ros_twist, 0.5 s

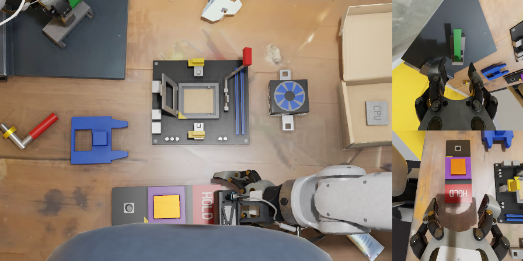R 221 -46 52, -6 77 -64, 100 9 1, 100. L 555 269 122, 4 -3 -100, -59 -81 0, 48. Camera 197 -6 1036, 16 1 -99, 6 -100 0

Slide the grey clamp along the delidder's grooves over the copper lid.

right_twist: {linear: {x: -0.006, y: 0.020, z: -0.055}, angular: {x: -0.01, y: 0.02, z: 0.00}}
right_gripper: {position: 0.100}
left_twist: {linear: {x: 0.003, y: -0.001, z: -0.070}, angular: {x: -0.01, y: 0.01, z: -0.03}}
left_gripper: {position: 0.047}
